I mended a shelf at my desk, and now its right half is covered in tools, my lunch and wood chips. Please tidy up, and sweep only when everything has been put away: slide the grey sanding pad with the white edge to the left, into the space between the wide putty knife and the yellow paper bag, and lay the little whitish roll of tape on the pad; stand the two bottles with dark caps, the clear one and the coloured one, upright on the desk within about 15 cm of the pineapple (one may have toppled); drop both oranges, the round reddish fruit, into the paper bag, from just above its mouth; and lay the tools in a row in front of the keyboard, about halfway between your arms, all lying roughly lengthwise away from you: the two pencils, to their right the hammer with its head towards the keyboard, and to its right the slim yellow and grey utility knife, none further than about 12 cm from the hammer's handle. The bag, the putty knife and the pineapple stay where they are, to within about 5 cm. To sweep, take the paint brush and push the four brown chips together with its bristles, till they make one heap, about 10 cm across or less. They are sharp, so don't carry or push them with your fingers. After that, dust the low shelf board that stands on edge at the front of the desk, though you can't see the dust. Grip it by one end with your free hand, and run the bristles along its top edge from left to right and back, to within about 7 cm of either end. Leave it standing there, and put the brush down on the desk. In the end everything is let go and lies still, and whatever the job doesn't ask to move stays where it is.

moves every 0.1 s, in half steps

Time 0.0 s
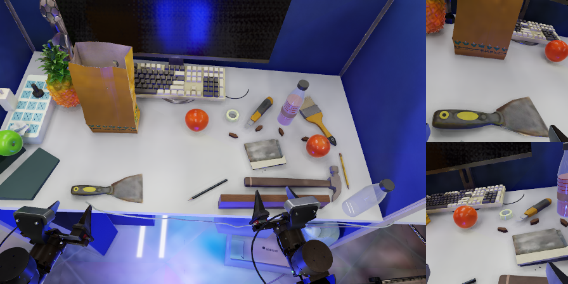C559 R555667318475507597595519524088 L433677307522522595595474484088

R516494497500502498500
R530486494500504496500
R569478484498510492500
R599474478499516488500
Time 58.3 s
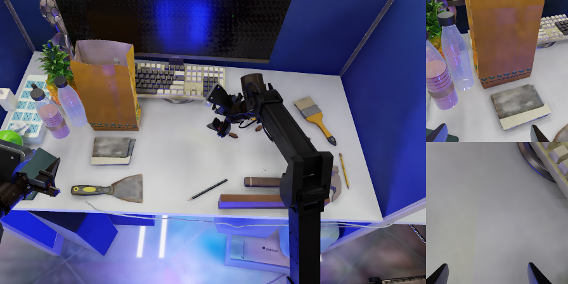C559 R522689388442576528544500590060 L418657330527534590596499472062

R619496561502532498500
R611510556500530498500
R580516539498522498500
R551512525498514500500
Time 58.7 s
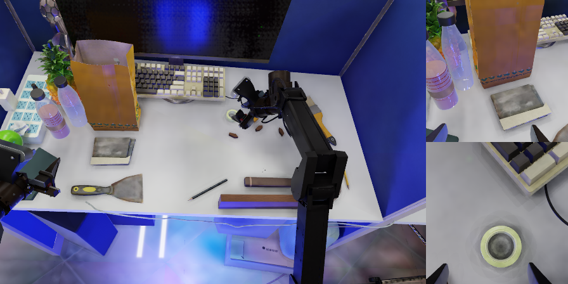C559 R542692397449578537559500581060 L418657330527534590596499472062

R521500515502506500500
R502496508
R498494504
R498494504
R498494504
R500494504
R500494504
R498494504
R498494504
R500494504
R500494504
R500494504
R498494504
R498494504
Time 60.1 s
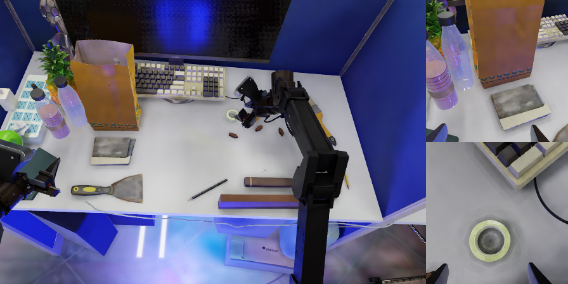C559 R544692398450578538560499580060 L418657330527534590596499472062

R500496504
R500496504
R498496504
R498496504
R500496504
R500496504
R498496504
R498496502
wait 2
R494510504
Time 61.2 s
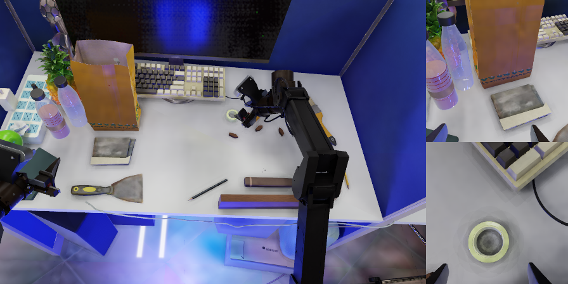C559 R544692398450578539560499580060 L418657330527534590596499472062

R487522509
R475550515
R469570518
R475560517
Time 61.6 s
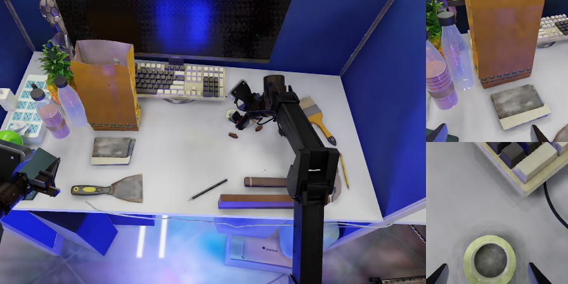C559 R539701400449578538559499580060 L418657330527534590596499472062

R485542515
R491518512
R497510510
R500504506500502500460
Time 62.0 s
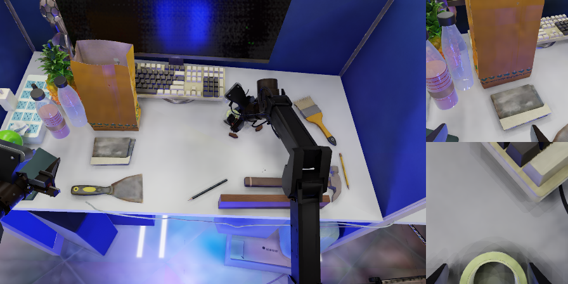C559 R537705402449577538559499581054 L418657330527534590596499472062

R500504504500502500460
R502502500500502500460
R502502500500500500460
R502502498500500500460
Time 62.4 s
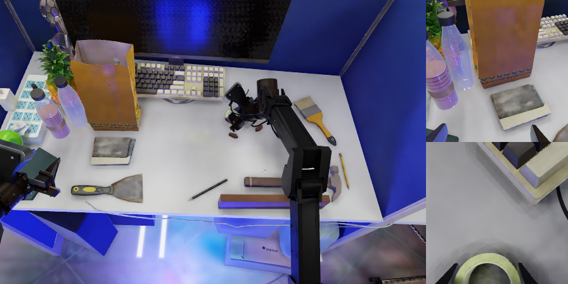C559 R537705402449577539560499580044 L418657330527534590596499472062

R500502498498500500460
R498486496
R496470496
R461452482
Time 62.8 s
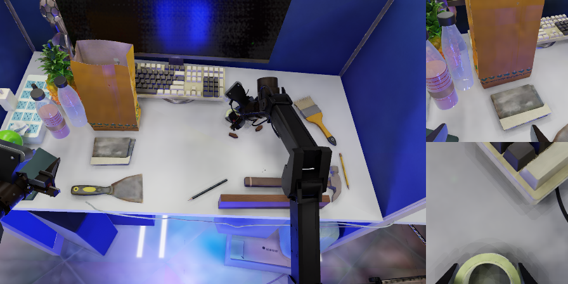C559 R537703402450578538560500580044 L418657330527534590596499472062

R426436468
R386438453502500498490
R367448446
R369470448
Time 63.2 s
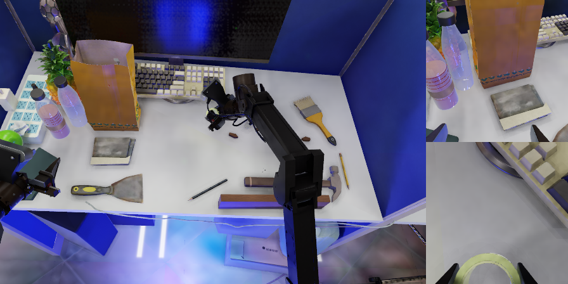C559 R518694394450578537559499581044 L418657330527534590596499472062

R375478451502504502490
R374482453504504502490
R374482453506506502490
R374482453506506504490
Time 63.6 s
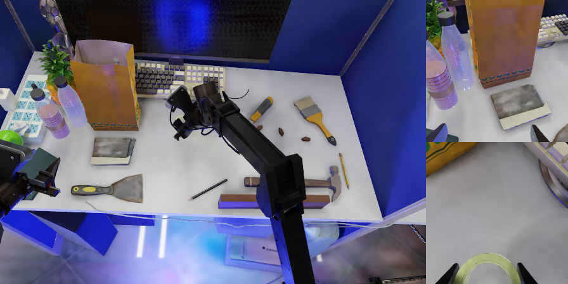C559 R490692383450578538559498581044 L418657330527534590596499472062

R372482453506506506490
R370482453506506506490
R370490457504508506490
R372506455502508506490
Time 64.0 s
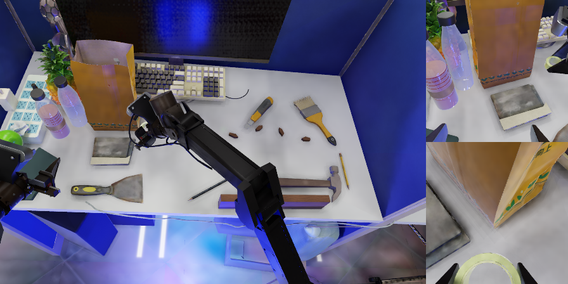C559 R464690373447574541560498580044 L418657330527534590596499472062

R375516451502508506490
R388528456502508506490
R400536462502510506490
R441540483502508504490
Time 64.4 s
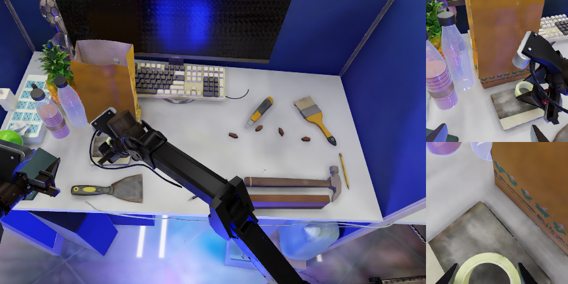C559 R442696362445572542561500579044 L418657330527534590596499472062

R476540497502508500490
R501522514502508500490
R503510516504506502490
R501504510502502502519
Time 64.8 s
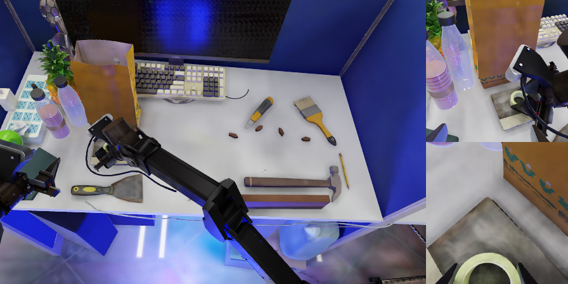C559 R440701362446572543563500578044 L418657330527534590596499472062

R502500508502502502519
R502500506502502500516
R502500504
hold
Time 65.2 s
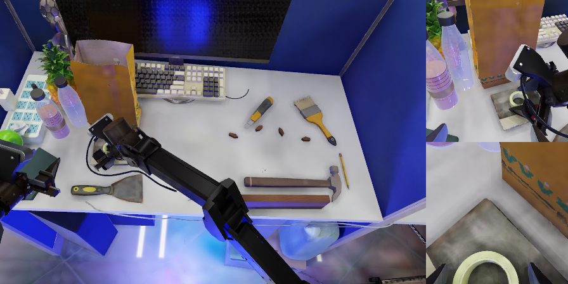C559 R440701362446572544563500578061 L418657330527534590596499472062

R502500504
R502498504
R504494504
R506492502
R504490502
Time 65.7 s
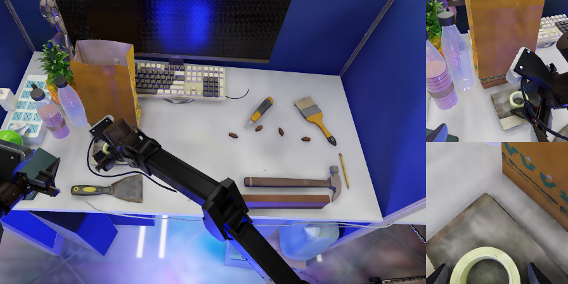C559 R441702362447573543563500578061 L418657330527534590596499472062

R502484504
R502484506
R502484506
R502484506
R502484506
R502484506
R502486504
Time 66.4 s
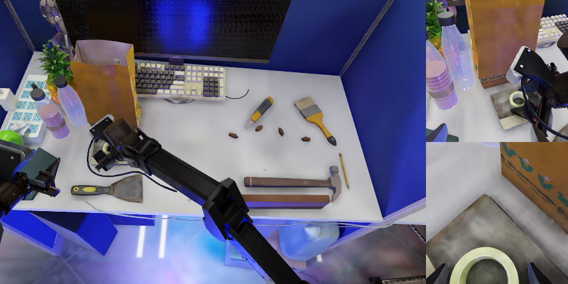C559 R441701362446572544563500577061 L418657330527534590596499472062

R500490504
R500496502
hold
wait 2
R506490494
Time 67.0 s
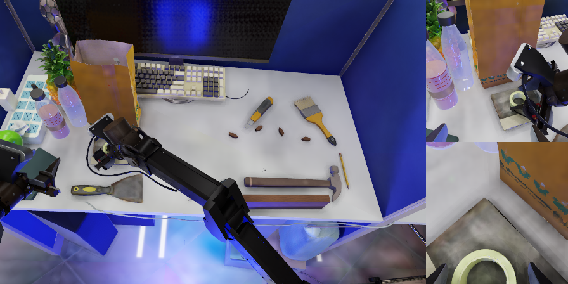C559 R441700362446572544563500577061 L418657330527534590596499472062

R515478491498502500500
R537456480490520499496
R558444469482538497500
R578454464474558495491
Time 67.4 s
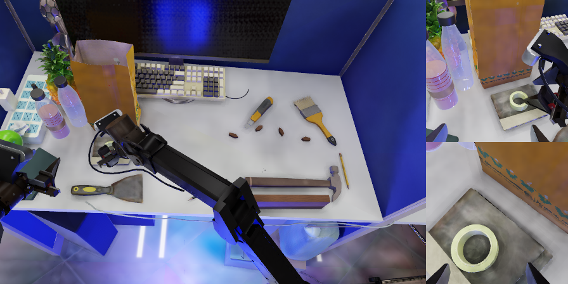C559 R448693360452574547572502570058 L418657330527534590596499472062

R584472459470568492493
R591496455471574490490
R599506454473578488494
R603510456481580489492
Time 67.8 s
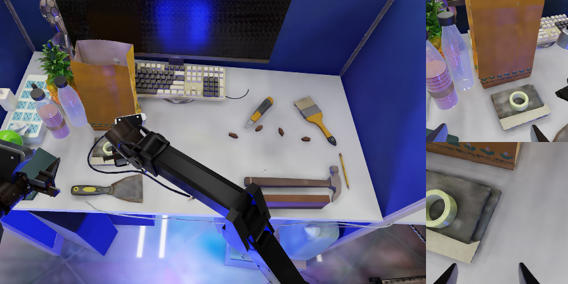C559 R465687352481584550596507526045 L418657330527534590596499472062

R603508456485582489494
R605508454491582489492
R609508452495582488495
R611506452503582486493
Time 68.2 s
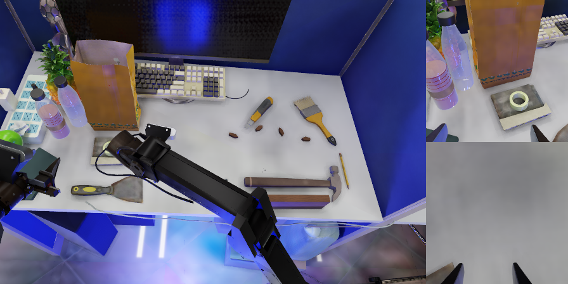C559 R483688343510587548597501477036 L418657330527534590596499472062

R611506452507582482495
R611512452513582481494
R613518450517580479500
R607524454521574479500
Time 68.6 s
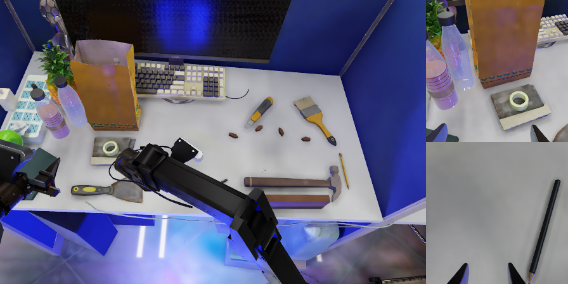C559 R501690335541581542575497433030 L418657330527534590596499472062

R599522458523566479500
R574516470519548483500
R553512479515532485500
R531506492509516488500
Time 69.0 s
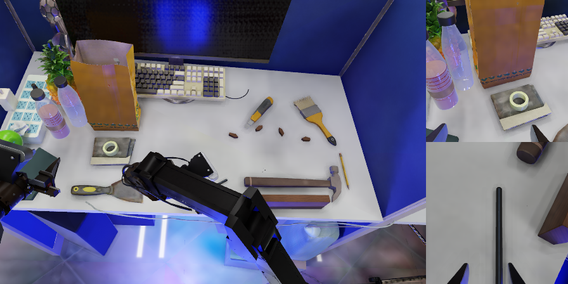C559 R511693330556574537553502415030 L418657330527534590596499472062

R520504495503506490500
R514502497499500490500
R512502497499498490500
R512502499499498490500
R512502499499498490500
R512502499499498490500
R512502499499498490500
R512502499499500490500
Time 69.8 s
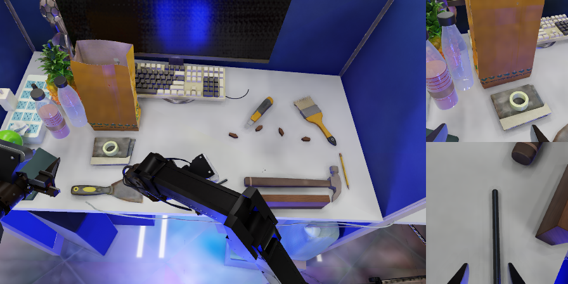C559 R512693329557574537551503414030 L418657330527534590596499472062

R512502499499498490500
R510502497498500494500
R508502498498500494500
R506500498
